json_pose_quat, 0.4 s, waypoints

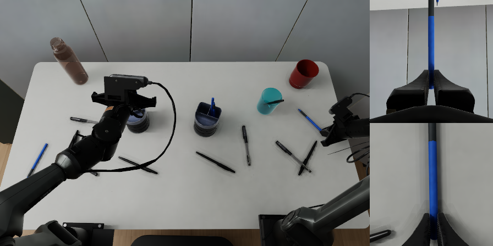R 326 -525 14, 28 19 -94, 56 -83 0, 6. L 393 127 263, 89 -13 -43, 14 99 -1, 6. Camera 11 -8 863, 40 -1 -92, -3 -100 0
{"right": {"position": [0.326, -0.525, 0.014], "rotation": [0.052, -0.942, -0.286, -0.167], "gripper": 0.006}, "left": {"position": [0.393, 0.127, 0.263], "rotation": [0.533, 0.055, 0.843, -0.041], "gripper": 0.006}}

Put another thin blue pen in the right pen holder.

{"right": {"position": [0.326, -0.523, 0.033], "rotation": [0.053, -0.943, -0.282, -0.168], "gripper": 0.000}, "left": {"position": [0.423, 0.132, 0.247], "rotation": [0.527, 0.056, 0.847, -0.037], "gripper": 0.000}}
